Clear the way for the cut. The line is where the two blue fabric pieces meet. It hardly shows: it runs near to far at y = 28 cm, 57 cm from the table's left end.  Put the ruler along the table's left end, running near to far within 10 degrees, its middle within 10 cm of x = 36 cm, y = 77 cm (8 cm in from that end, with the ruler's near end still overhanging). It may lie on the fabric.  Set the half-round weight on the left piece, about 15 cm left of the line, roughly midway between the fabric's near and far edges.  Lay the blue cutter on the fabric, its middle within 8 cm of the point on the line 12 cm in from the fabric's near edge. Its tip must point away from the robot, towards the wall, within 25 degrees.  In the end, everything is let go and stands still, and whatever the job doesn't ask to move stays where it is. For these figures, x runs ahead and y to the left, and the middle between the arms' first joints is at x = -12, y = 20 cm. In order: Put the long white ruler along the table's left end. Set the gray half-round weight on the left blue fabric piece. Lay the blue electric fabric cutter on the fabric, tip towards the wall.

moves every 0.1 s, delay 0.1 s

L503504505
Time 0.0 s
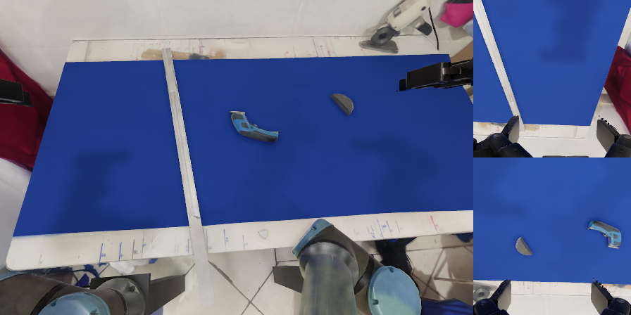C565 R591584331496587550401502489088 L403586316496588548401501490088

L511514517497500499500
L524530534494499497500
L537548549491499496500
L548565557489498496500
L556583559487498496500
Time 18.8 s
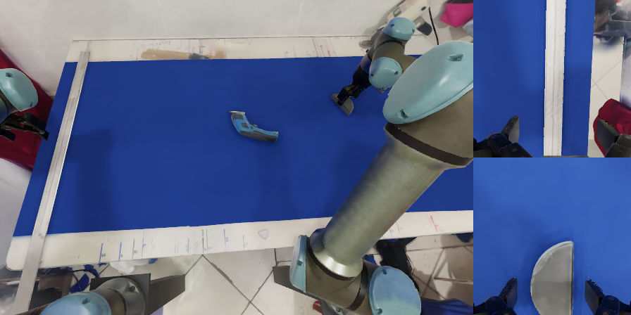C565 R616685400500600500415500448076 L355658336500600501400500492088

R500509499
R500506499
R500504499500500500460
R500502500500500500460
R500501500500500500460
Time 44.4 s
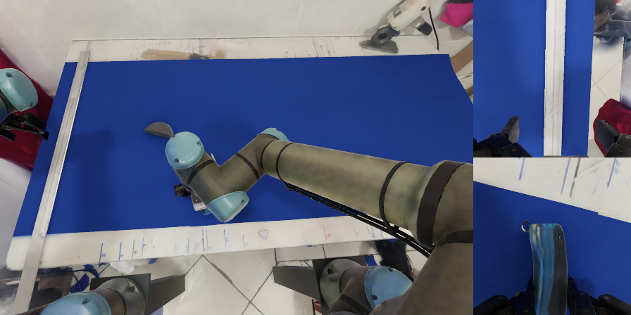C565 R478684304500600500405500470034 L355658336500600501400500492088

R500503500
R500503500
R500503500
R501503500
R501503500
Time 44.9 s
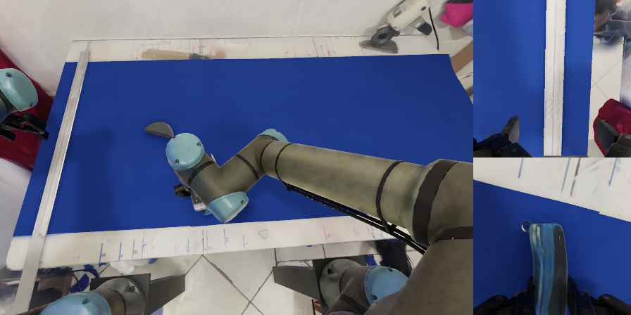C565 R478686304500600500405500470034 L355658336500600501400500492088

R501503500
R500502500
hold
hold
hold
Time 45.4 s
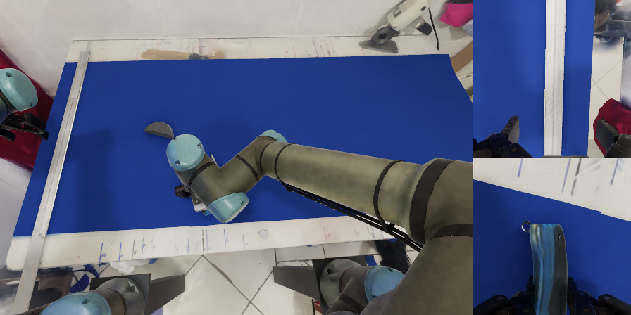C565 R478687303500600500405500470034 L355658336500600501400500492088

hold
R500500500500499500540
R500500500500499500540
R500500500500500500540
R500500500500500500540
R500496500500500500532
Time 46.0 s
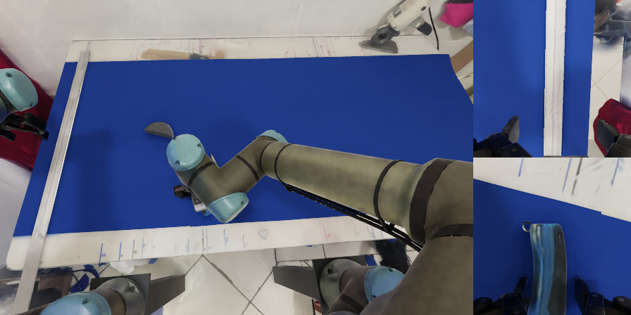C565 R478687303500600500405500469062 L355658336500600501400500492088

R500493500500500500520
R500479500500500500508
R500469501
R500456501
R500451501
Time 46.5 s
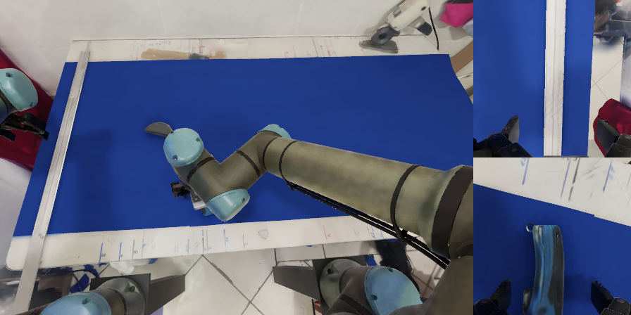C565 R478679303500600500405500469088 L355658336500600501400500492088

R500447501
R500447500
R500447500
R500446500
R499466500
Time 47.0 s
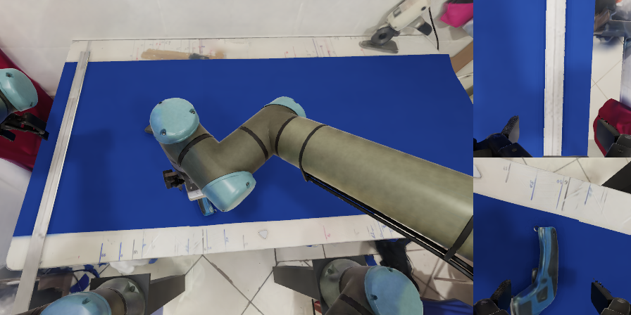C565 R478655303500600500405500469088 L355658336500600501400500492088

R500486500
hold
hold
hold
hold
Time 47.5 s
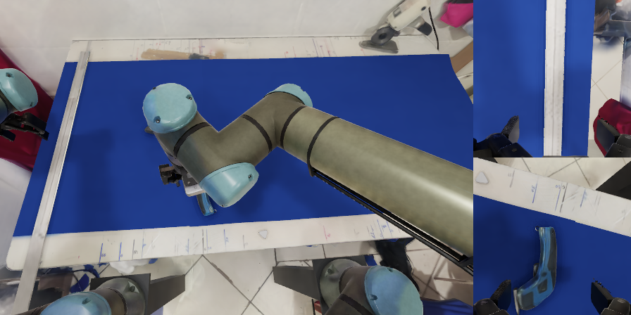C565 R478649303500600500405500469088 L355658336500600501400500492088

hold
hold
hold
hold
hold
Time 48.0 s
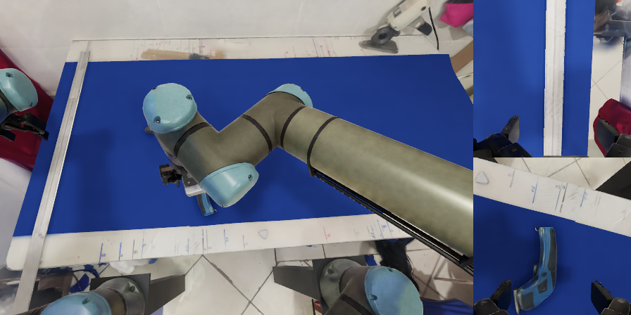C565 R478649303500600500405500469088 L355658336500600501400500492088

hold
hold
hold
hold
hold
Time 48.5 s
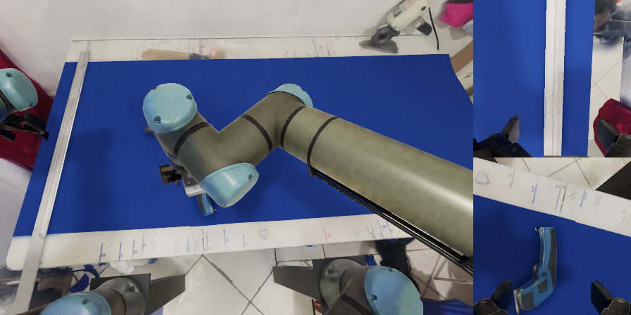C565 R478649303500600500405500469088 L355658336500600501400500492088

done
